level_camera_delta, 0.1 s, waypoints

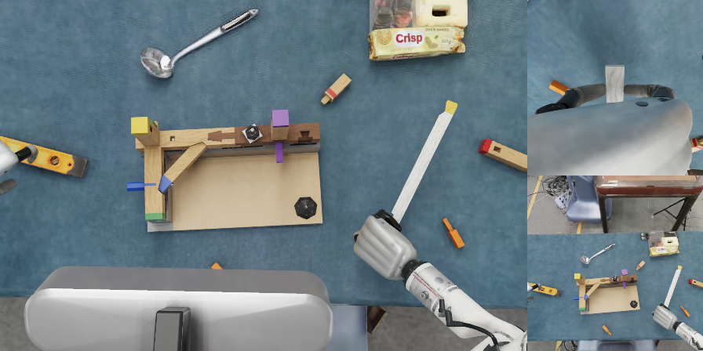R 231 1068 43, 29 94 20, -87 17 46, 22, tips 4 99 116, -9 120 146, -17 78 93, -35 75 87, -51 83 81. L -408 922 150, 28 96 -1, 65 -18 74, 39, tips -1 87 124, 19 122 151, 18 81 75, 34 84 74, 51 87 68. Camera 1136, 0 99 15, 100 0 0

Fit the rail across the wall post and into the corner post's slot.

R513491517507488486478t500499501i500500500m500500500r500500500l500500500 L500500500500500500504t500501499i500498500m500500500r500500500l500500500
